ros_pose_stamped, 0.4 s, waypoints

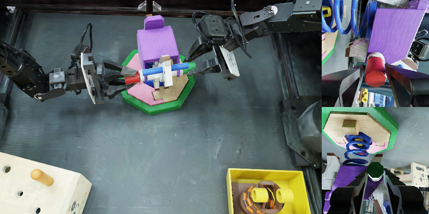R 123 -104 138, -11 73 -67, -97 -24 -10, 26. L 91 33 132, 19 -98 3, 14 5 99, 27. Camera -261 -11 699, 44 -4 -90, 1 -100 5
right_pose: {position: {x: 0.1229, y: -0.1036, z: 0.1384}, orientation: {x: -0.731, y: 0.550, z: 0.288, w: 0.283}}
right_gripper: {position: 0.0258}
left_pose: {position: {x: 0.0907, y: 0.0326, z: 0.1316}, orientation: {x: 0.687, y: 0.116, z: 0.014, w: 0.717}}
left_gripper: {position: 0.0275}

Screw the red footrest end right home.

right_pose: {position: {x: 0.1228, y: -0.1037, z: 0.1383}, orientation: {x: -0.732, y: 0.550, z: 0.288, w: 0.282}}
right_gripper: {position: 0.0000}
left_pose: {position: {x: 0.0956, y: 0.0316, z: 0.1341}, orientation: {x: 0.692, y: -0.077, z: 0.220, w: 0.683}}
left_gripper: {position: 0.0000}
